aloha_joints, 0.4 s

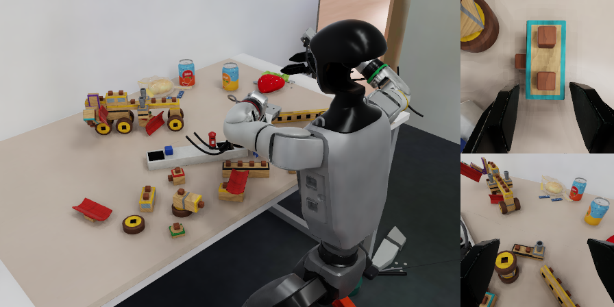R joints -36 -73 -6 0 63 46 26, 381 -231 220, 85 42 -30, 46 -89 4, 82. L joints -88 11 -68 31 -53 56 -26, 318 -96 27, 14 -48 -87, -96 -27 0, 46. Camera -525 738 754, 65 -54 -54, -64 -77 -1
[-1.532, 0.200, -1.193, 0.543, -0.927, 0.974, -0.448, 0.55, -0.620, -1.276, -0.105, -0.009, 1.103, 0.808, 0.456, 0.99]

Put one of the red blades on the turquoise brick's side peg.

[-1.527, 0.454, -1.002, 0.137, -1.145, 1.216, -0.246, 0.71, -0.620, -1.276, -0.105, -0.009, 1.103, 0.808, 0.456, 1.00]
